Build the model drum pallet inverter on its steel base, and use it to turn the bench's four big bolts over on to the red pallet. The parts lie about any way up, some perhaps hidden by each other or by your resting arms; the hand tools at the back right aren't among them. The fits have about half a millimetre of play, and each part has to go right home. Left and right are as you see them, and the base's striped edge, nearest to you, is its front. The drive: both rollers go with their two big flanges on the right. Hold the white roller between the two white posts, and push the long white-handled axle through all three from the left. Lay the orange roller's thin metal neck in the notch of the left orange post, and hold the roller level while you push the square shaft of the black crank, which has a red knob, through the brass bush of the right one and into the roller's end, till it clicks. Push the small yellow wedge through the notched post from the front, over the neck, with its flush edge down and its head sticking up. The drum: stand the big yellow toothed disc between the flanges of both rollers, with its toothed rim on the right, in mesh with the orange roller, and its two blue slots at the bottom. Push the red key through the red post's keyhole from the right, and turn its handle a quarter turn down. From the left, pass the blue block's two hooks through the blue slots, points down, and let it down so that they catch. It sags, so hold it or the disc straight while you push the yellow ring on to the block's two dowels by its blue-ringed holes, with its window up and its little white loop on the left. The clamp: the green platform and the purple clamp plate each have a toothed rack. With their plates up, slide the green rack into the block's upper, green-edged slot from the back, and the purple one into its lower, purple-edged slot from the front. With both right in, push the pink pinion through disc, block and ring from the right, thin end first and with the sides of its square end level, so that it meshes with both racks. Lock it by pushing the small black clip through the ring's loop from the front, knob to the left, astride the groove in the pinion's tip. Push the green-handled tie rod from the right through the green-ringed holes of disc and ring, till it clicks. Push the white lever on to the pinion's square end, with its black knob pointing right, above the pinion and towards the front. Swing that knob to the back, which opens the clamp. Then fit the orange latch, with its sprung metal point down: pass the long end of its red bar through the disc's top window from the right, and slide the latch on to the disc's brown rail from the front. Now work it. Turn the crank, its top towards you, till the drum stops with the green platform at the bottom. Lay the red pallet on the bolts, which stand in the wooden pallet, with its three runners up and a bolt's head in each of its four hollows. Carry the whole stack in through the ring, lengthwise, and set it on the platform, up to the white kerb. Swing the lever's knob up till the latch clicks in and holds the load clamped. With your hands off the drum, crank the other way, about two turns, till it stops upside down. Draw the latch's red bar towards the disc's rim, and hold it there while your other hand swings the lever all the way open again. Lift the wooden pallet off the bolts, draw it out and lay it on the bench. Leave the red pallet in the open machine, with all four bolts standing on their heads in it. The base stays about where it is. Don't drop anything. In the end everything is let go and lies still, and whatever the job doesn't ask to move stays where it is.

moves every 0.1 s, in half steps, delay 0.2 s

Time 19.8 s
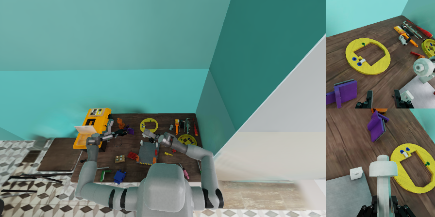C551 R467764379448575541540479589024e576725324 L417755391573545551567467434036e380725275

R494504489479476491490e486406533
R499504498483476487490
R500512500488484490490
R500514504493490494490 Le496488500
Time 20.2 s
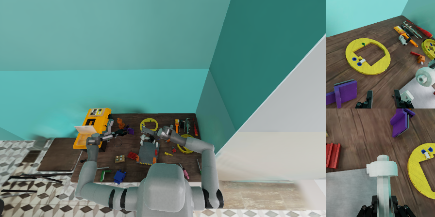C551 R465765375447583518522493597024e574711330 L417755391573545551567467433036e380725275

R500518496492492496490 Le495488498
R501518497494494496490
R499516496494494496490
R499516496494492496490
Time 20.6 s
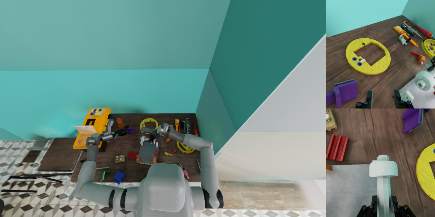C551 R465768375449585511516497599024e570705332 L417755391573545551567467433036e379724275

R499512498495494498490
R500506500
hold
hold
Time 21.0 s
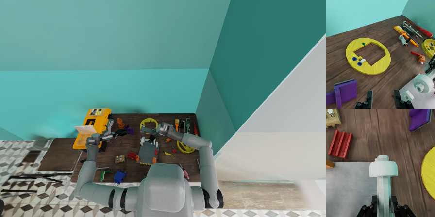C551 R465770375450586506512500599024e568704332 L417755391573545551567467434036e379723275

hold
L480490480500506506500
L460478459499512513500
L449474455499512515500
L452478451498512518495
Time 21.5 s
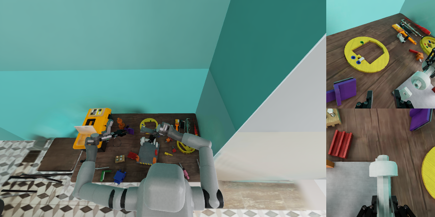C551 R465770374450586506512500599024e568704332 L413753387574548548565469431036e377720273

L453486447498512522495
L458490449498512522500
L459496447498514522500
L458496443498514522500
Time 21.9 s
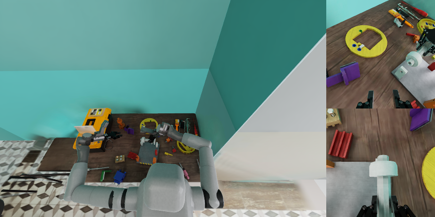C551 R465770374450586506512500599024e568704332 L403748377570558541563478425032e374710268

L460500449497510520500e490438474
L460502449495512521500
L457508441494514524500
L462506450497510520500
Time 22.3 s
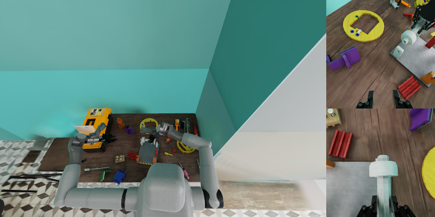C551 R465770374450586506512500599024e568704332 L395747366564569534558486420032e372698263

L458512449495510521500
L453516443494512524500
L458514449495512521500
L456518450495510521500
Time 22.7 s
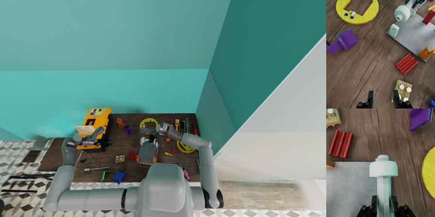C551 R465770374450586506512500599024e568704332 L386748356555579528552494415032e372685259

L454522449495512521500
L454520449495512521500
L454522455494510519500e512458498
L450528457494510519500e511464500
